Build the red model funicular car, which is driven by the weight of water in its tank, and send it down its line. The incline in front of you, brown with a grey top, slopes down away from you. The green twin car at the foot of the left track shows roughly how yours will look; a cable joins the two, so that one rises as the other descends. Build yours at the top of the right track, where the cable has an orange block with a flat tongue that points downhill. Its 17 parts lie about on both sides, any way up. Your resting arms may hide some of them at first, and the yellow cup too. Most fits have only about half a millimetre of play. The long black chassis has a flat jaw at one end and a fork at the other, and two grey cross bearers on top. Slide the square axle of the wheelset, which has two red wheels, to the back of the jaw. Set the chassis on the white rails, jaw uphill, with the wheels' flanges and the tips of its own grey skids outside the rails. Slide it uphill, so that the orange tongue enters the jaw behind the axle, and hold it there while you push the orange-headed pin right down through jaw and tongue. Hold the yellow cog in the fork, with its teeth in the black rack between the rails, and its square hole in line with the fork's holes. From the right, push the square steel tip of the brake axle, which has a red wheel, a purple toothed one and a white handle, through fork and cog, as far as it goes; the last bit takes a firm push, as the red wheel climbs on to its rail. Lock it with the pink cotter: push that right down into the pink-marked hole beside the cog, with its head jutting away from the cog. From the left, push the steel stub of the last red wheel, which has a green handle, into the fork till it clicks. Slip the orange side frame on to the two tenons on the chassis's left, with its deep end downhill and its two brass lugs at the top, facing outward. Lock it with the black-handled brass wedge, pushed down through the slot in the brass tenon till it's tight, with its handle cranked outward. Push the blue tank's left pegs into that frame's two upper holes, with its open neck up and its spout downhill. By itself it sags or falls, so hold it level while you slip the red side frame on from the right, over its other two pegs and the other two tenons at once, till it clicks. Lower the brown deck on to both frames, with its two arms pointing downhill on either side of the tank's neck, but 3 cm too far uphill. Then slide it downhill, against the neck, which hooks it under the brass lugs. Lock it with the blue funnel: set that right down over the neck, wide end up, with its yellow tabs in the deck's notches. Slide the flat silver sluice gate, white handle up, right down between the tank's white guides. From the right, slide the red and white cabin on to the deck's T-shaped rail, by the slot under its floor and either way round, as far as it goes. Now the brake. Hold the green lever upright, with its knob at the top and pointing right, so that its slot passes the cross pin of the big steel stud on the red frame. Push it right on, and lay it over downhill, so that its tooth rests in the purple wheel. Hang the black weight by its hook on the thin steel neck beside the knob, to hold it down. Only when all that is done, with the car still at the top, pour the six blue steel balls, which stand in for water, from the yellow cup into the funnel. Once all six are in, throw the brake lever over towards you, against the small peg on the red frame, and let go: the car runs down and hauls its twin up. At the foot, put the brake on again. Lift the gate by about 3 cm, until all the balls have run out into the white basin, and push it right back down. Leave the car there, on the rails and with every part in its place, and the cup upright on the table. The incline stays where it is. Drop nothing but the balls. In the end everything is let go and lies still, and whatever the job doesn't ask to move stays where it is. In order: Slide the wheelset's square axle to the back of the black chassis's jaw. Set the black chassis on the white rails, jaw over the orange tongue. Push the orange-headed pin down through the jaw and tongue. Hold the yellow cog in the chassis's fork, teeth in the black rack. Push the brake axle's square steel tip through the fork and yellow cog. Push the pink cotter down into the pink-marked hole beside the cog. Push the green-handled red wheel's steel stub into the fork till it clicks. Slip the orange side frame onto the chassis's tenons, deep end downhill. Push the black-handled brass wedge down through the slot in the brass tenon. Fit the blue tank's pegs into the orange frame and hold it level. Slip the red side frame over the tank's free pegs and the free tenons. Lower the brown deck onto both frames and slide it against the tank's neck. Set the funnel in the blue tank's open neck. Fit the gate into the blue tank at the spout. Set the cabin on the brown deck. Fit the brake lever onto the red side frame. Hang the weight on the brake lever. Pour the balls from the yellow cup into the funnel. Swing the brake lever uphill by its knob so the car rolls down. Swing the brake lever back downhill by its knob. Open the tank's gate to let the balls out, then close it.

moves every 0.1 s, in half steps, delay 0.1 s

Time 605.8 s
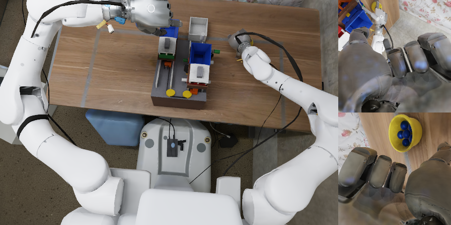C578 R587746381553581526523515404091e614650269 L498651346536583543587454516035e397643280

R513506505500498484500 L452504484495508494500
R515506509500498478500 L445510471493512493500
R513508509500498476500 L431514468491512493500
R511506505501498486500e491512507 L454510484494506497500
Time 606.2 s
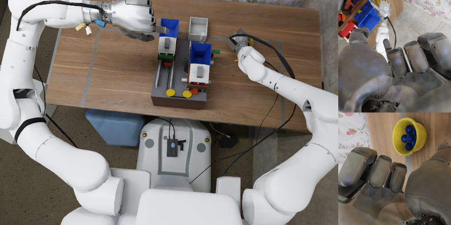C578 R589747383563573527527512404092e611651272 L488652341543583536586451510035e395643277

R513506507500498484500e490512505 L465526487494504497500
R517508506500498478500 L464544481494506497500e488506481
R511508509502496478500 L460556478491506495500e482498476
R508508503501498486500 L470536485494504499500
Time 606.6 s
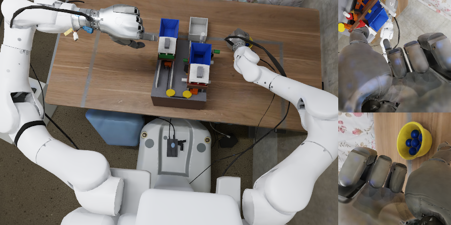C578 R592748385572562530531510405092e608652274 L479660338548583530585448509035e393645274

R512508503499500488500 L487534491
R510506503501500488500 L496534496
R508506503501498488500 L500536496
R506506501499498490500 L502530496e491494489
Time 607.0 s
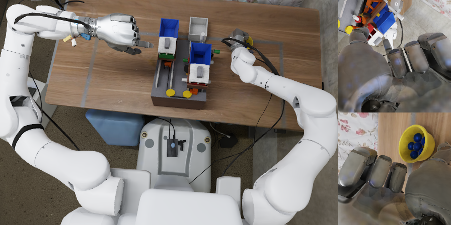C578 R593748386576557530532508405092e606653276 L477666337547583529585449509035e391646272

R506506501499500490500 L500524496498500498500e491488491
R506504501499500492500 L496520496
R504504502 L498514498
R506504499499500494500 L500514498
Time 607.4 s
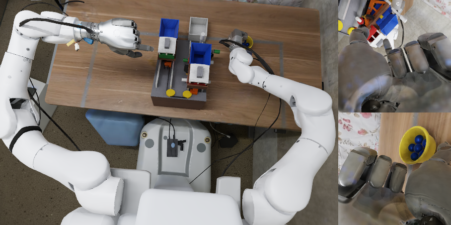C578 R594749386579553531532506406092e604654277 L477670337548583528585448509035e390645270

R504504502499498494500 L498516498
R504506500499498494500 L498516498
R504504500 L498508500e496486496
R502504498 Le496484498
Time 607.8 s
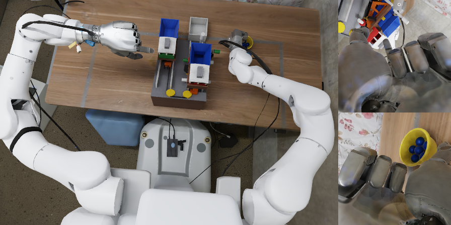C578 R595749387581550531533505406092e603654277 L478673337548583528585448509035e390646270

hold
hold
hold
hold
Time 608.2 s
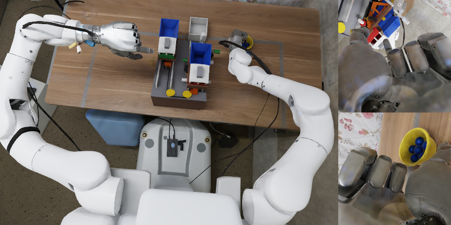C578 R595749387581550531533505406092e603654277 L477673337548583528585448509035e390645270

hold
hold
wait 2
R511508505
R519514508498500498500
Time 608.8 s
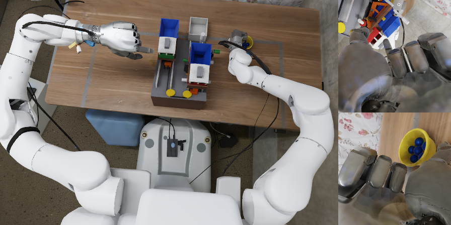C578 R595749387581550531534505406092e603654277 L477673337548583528585448509035e390644270

R519514506
R515510507496502498500
R513508507
R511506509
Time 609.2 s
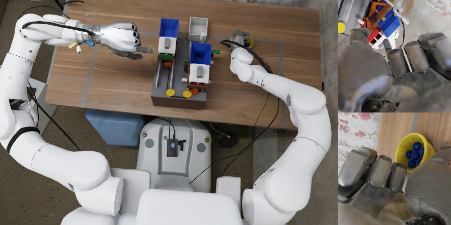C578 R599752388582549530533502406092e602656278 L477673337548583528585448509035e390644270

R511506507
R506506503
R506506503
R507506505
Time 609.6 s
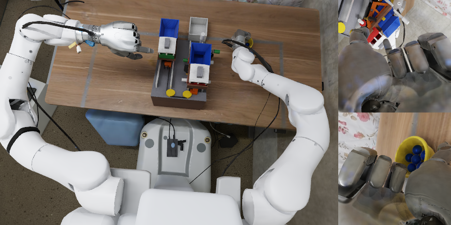C578 R601753389582549530533502406092e601657278 L477673337548583528585448509035e390644270

R504504504
hold
R496498502
R496498502
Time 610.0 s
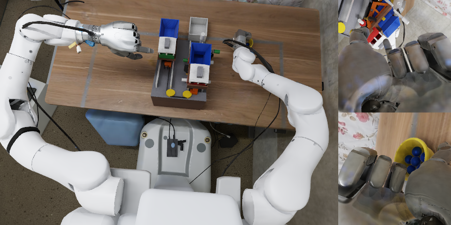C578 R602754389582549529533502405092e601657278 L477673337548583528585448509035e390644270

hold
hold
R498498502498500500460
R498500500498500500460
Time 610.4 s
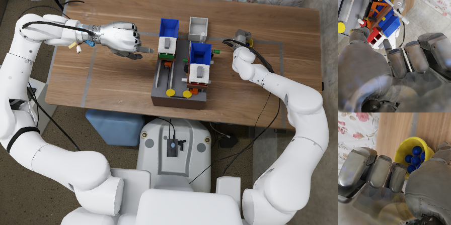C578 R602754389582550529533502406082e600657278 L477673337548583528585448509035e390644270

R500498502500500500460
R500496502500500500460
R500496502500500500460
R500496502502500500460
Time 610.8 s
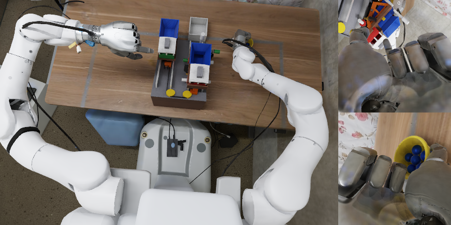C578 R601754389582550529533501406068e600657279 L477673337548583528585448509035e390644270

R500482502
R500468502
R505454506
R505450508
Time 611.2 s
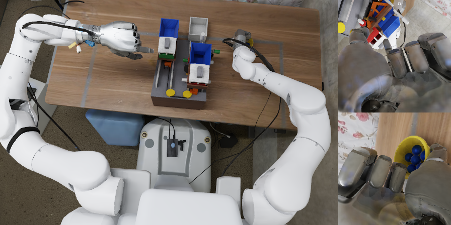C578 R601752389582550529533501406068e602655278 L477673337548583528585448509035e390644270

R503468506
R500484504
R500494502
R504494502
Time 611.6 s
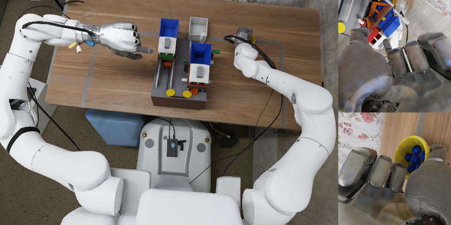C578 R601747389582550529533501406068e603652278 L477673337548583528585448509035e390644270

R504494504
R504494504
R504494504
R504494504
R504494504
R502494502
R502496502
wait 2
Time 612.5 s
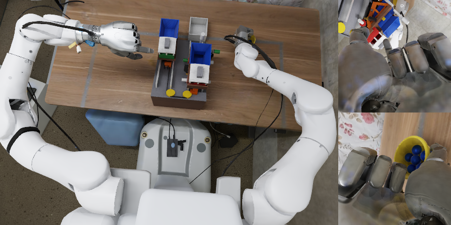C578 R601747389582550529533501406068e605651277 L477673337548583528585448509035e390644270

hold
R531462493500498500490
R561428488500496500490
R546396476502486500490
R501388466502476502490
R453396454500468502490
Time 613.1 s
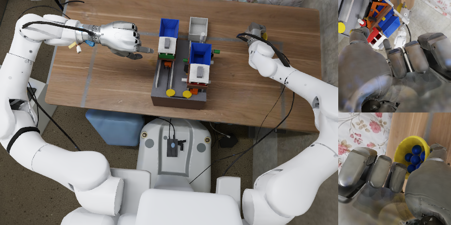C578 R611733385580549534539501408068e614642270 L477673337548583528585448509035e390644270

R437400452500466502490
R423408449500464502490
R419410449500464502490
R415414450502464502490
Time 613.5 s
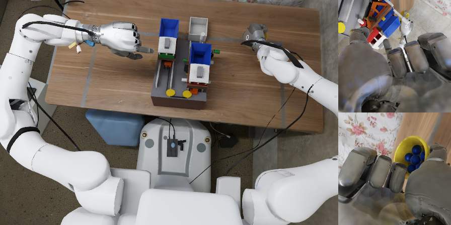C578 R600716375570550551559500419068e625631256 L477673337548583528585448509035e390644270

R413416450502464502490
R413422450500464502490
R411422450502464502490
R411420452502464502490
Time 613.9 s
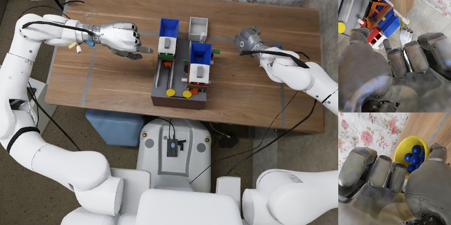C578 R583702364555551566577501436068e629627245 L477673337548583528585448509035e390644270

R407422452502464502490
R407424454504466500490
R407426452504466500490
R418440460502470502490
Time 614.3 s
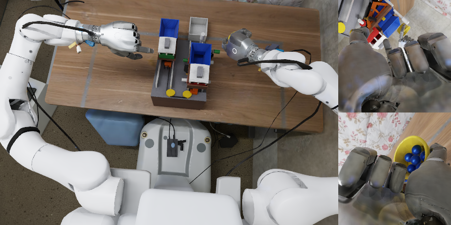C578 R566688354537551578590501456068e631624239 L477673337548583528585448509035e390644270

R431450466502476502490
R443460471502480500490
R456470478500484500490
R460476484500488500490
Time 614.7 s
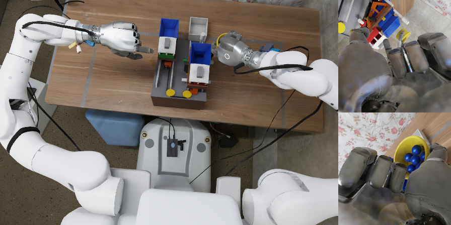C578 R553680347524551583596502471068e631622238 L477673337548583528585448509035e390644270

R464480485500490500490
R464482485502488500490
R471484487502490500490
R477486488500492500490
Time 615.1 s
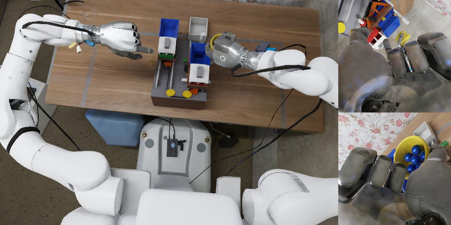C578 R547677345518551584598502478068e630620239 L477673337548583528585448509035e390644270

R479488490500494500490
R483490494
R483492494500494500490
R483490494500494500490
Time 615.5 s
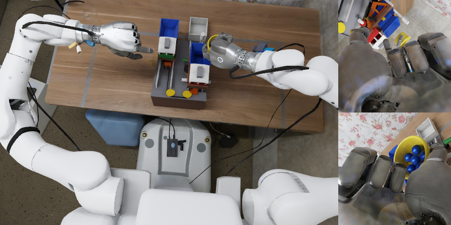C578 R544675343515551585598502481068e630619240 L477673337548583528585448509035e390644270

R485490493
R489492495500498500490
R492496497
R496498498
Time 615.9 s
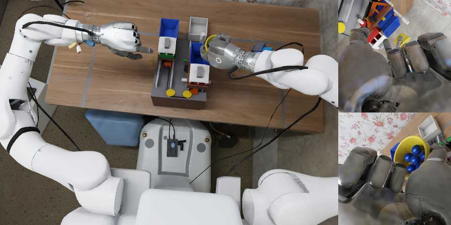C578 R542674342514551585599502483068e629618240 L477673337548583528585448509035e390644270

R498498498
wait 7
R471492489500492500490
R444486479500484500490
R429480473500480500490
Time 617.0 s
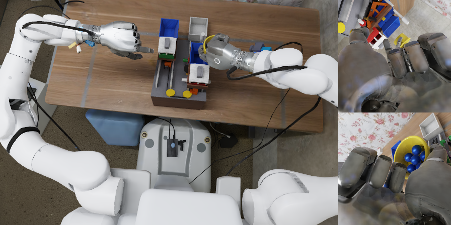C578 R539673341510551585599502487068e629617241 L477673337548583528585448509035e390644270

R454484484502486502490
R451496489502490502490
R439510490500490502490
R430514482498486502490
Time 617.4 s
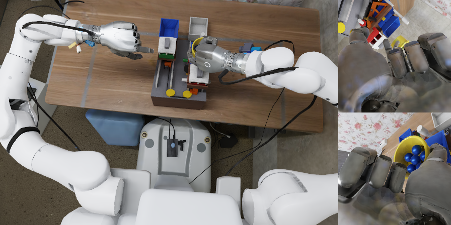C578 R528671338502550586600503496068e627614246 L477673337548583528585448509035e390644270

R455512488498492500490
R466516497497496506490
R470522505493498513490
R474526504491500515490
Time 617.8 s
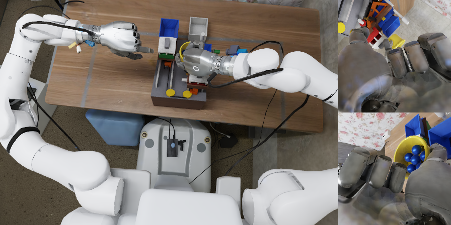C578 R518673336495552585600506502068e624613252 L477673337548583528585448509035e390644270

R480526504493500511490
R482522500495500509490
R486518501497500506490
R492514501496500504490
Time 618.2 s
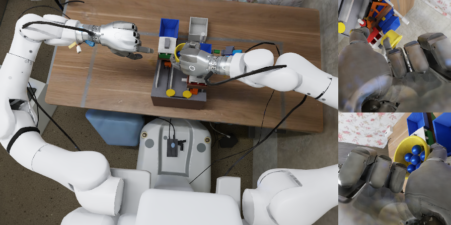C578 R514677336491554583599514502068e624616254 L477673337548583528585448509035e390644270

R498510502492500517490
R502506504487500529490
R511508507483502534490
R513508507481502534490
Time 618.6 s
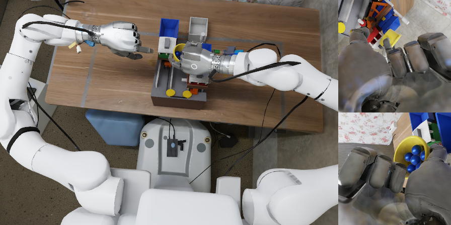C578 R513677336480558579595531501068e626620252 L477673337548583528585448509035e390644270

R515508507481502536490
R517508508481502536490
R513510507488502519490
R507510505496502504490
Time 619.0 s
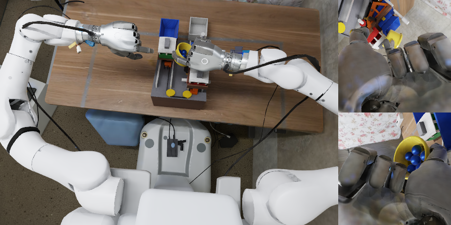C578 R515677337468560573587549497068e627625250 L477673337548583528585448509035e390644270

R500504500
R500504498
R500504498
hold
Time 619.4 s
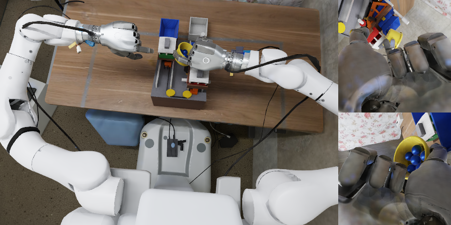C578 R515678338468561573587550496068e627626250 L477673337548583528585448509035e390644270

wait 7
R502500502493500513490
R507498505488502527490
R515504511485502532490
R519508508485502530490
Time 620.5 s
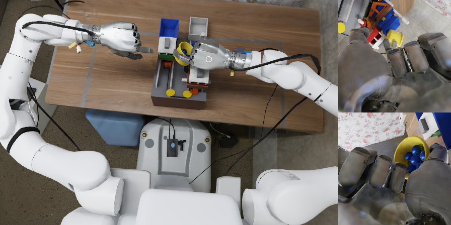C578 R515677338460560570580560494068e628628249 L477673337548583528585448509035e390644270

R517508508485502530490
R515506509485502530490
R515508509483500530490
R513506507483500530490
